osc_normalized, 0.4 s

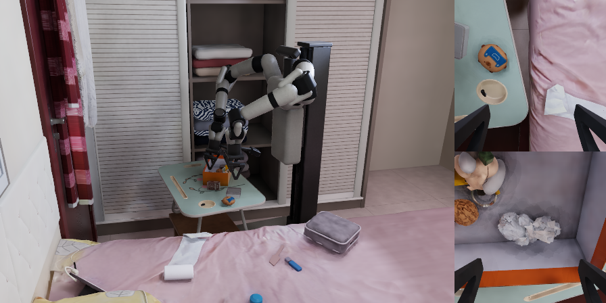R 335 -123 84, 13 -2 -99, 49 87 4, 88. L 356 238 183, 1 0 -100, 14 99 0, 79. Camera 927 1695 851, -33 -88 -34, -94 35 0

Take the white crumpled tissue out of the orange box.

[0.003, 0.022, -0.100, 0.003, -0.006, -0.043, -0.99, 0.000, 0.000, 0.000, 0.000, 0.000, 0.000, -0.78]
